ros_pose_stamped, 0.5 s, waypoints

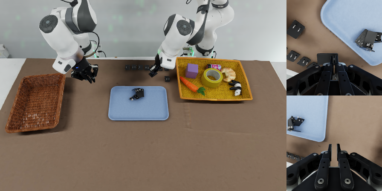R 428 -269 157, -10 23 -97, 13 -96 -24, 14. L 325 40 95, -14 -30 -94, 70 -71 13, 5. Camera 1033 -45 868, -58 3 -81, 2 100 2
right_pose: {position: {x: 0.4284, y: -0.2693, z: 0.1572}, orientation: {x: -0.989, y: -0.073, z: 0.041, w: 0.119}}
right_gripper: {position: 0.0143}
left_pose: {position: {x: 0.3253, y: 0.0397, z: 0.0948}, orientation: {x: 0.916, y: 0.364, z: -0.121, w: 0.117}}
left_gripper: {position: 0.0054}

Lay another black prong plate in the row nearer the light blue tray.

right_pose: {position: {x: 0.4389, y: -0.2218, z: 0.1461}, orientation: {x: -0.973, y: 0.136, z: 0.132, w: 0.130}}
right_gripper: {position: 0.0144}
left_pose: {position: {x: 0.3193, y: 0.0604, z: 0.0937}, orientation: {x: 0.887, y: 0.446, z: -0.080, w: 0.088}}
left_gripper: {position: 0.0000}
